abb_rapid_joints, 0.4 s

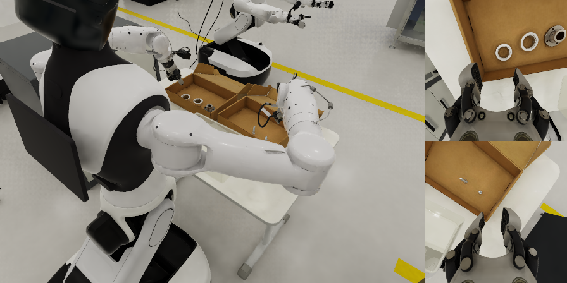R joints -12 -27 5 -95 -8 4 53, 528 -288 175, 46 25 -85, 47 -88 0, 33. L joints 2 -41 15 -74 -7 9 -53, 564 313 117, 33 -12 -94, -25 -97 4, 63. Camera -307 -582 879, 57 44 -69, 61 -79 0
T_ROB_R: MoveAbsJ [-12.1,-26.8,4.7,-95.3,-7.9,4.1,52.8], vmax, fine, tool0;
T_ROB_R: g_MoveTo 32.9;
T_ROB_L: MoveAbsJ [2.5,-40.7,14.5,-73.6,-6.7,8.8,-53.1], vmax, fine, tool0;
T_ROB_L: g_MoveTo 63.3;

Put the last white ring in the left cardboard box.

T_ROB_R: g_MoveTo 34.2;
T_ROB_L: MoveAbsJ [1.9,-25.8,8.1,-92.6,-0.1,15.7,-48.3], vmax, fine, tool0;
T_ROB_L: g_MoveTo 65.0;
